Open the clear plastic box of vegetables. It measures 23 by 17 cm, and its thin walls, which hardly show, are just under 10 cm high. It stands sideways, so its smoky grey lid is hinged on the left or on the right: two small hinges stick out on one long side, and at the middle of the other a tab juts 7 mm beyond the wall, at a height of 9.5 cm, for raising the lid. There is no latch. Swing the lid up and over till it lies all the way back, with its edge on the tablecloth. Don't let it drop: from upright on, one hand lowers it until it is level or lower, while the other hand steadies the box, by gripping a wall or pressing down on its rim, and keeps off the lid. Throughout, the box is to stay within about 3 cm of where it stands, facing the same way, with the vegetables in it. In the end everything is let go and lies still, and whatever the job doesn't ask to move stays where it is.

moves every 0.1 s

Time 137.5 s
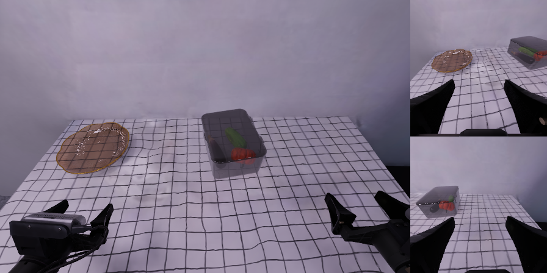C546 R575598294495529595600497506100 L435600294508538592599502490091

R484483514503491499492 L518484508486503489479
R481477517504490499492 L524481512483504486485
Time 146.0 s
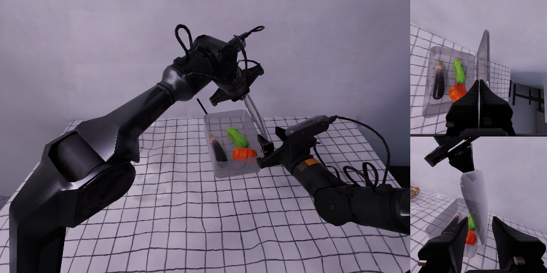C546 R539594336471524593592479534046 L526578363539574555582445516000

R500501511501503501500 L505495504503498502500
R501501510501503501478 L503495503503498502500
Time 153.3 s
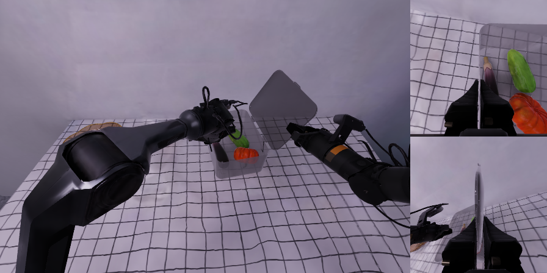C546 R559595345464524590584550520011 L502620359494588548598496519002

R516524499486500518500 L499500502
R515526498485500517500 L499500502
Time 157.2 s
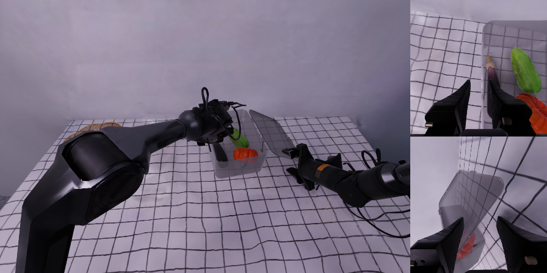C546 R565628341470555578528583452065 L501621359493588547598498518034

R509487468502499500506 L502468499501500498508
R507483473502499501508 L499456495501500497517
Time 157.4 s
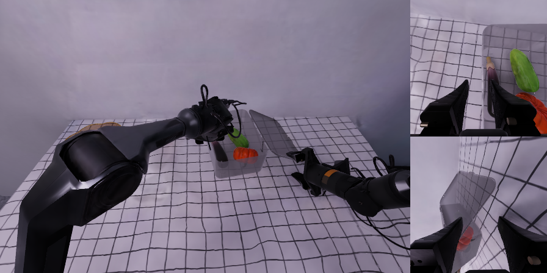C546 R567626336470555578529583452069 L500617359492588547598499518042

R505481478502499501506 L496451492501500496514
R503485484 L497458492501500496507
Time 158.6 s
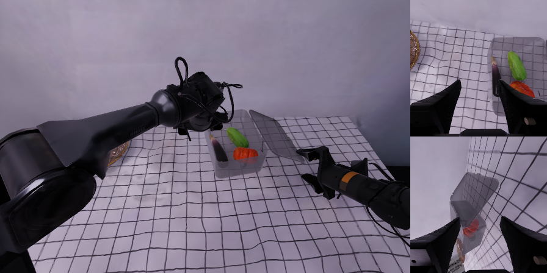C546 R568616330469552579528585455077 L494600352492587548598499518069

R501499495 L498488496500499497500
R501500496 L500490498501500497500
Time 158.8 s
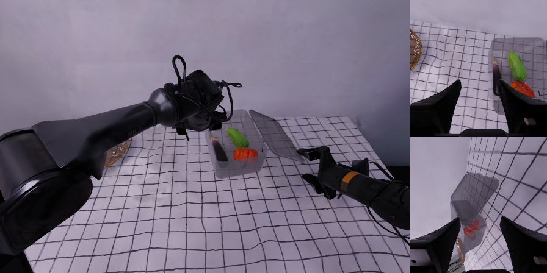C546 R568616330469553579528585455077 L493599351492588548598499518069

R502501496 L501492499501500497500
R502501497 L502493499501500497500
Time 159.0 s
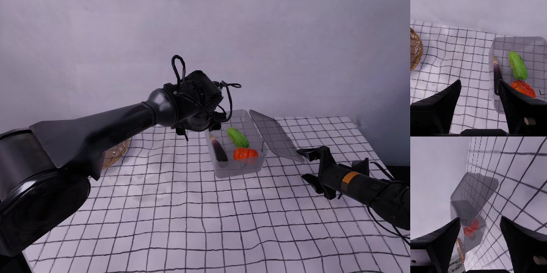C546 R569616329469553579528585455077 L493599351492588547598500518069

R501501497 L503492501501500496500
R501501497 L503492501501500496500
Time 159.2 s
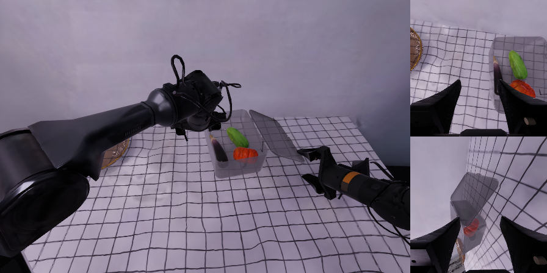C546 R569616329469553579528585455077 L493599350492588547598499518069

R501501497 L503493501501500497500
R501502498 L503495501
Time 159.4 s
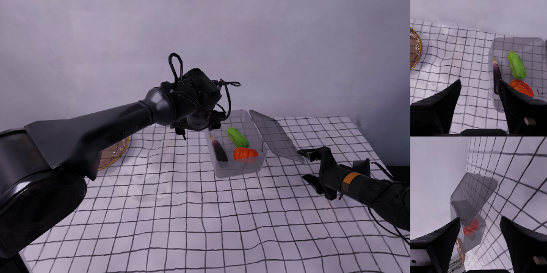C546 R569616329469553579528585454077 L493598350493588547598498518069

R500501499 L503496502
L503497502
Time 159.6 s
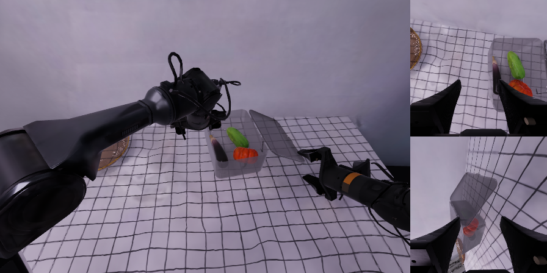C546 R569616329469553579528584454077 L493598351494588548598497518069

L502498501
hold
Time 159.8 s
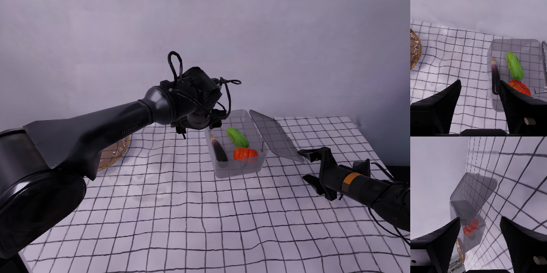C546 R569616329469553579528584454077 L493597351494588548598497518069

hold
hold
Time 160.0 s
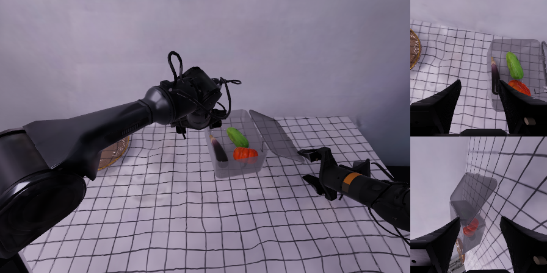C546 R569616329469553579528584454077 L493597351494588548598497518069

hold
hold
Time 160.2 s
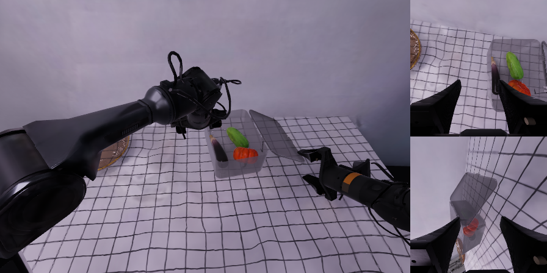C546 R569616329469553579528584454077 L493597351494588548598497518069

hold
hold
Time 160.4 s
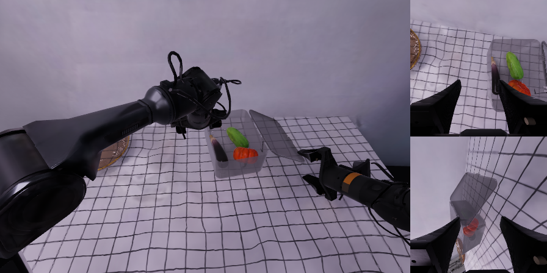C546 R569616329469553579528584454077 L493597351494588548598497518069

hold
hold
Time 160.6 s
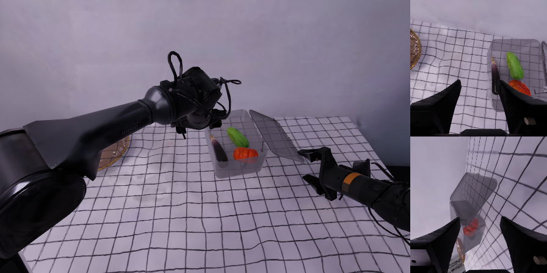C546 R569616329469553579528584454077 L493597351494588548598497518069

hold
hold
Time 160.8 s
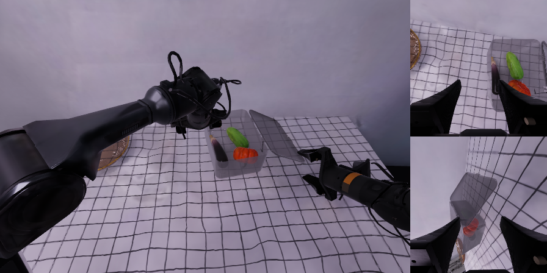C546 R569616329469553579528584454077 L493597351494588548598497518069

done
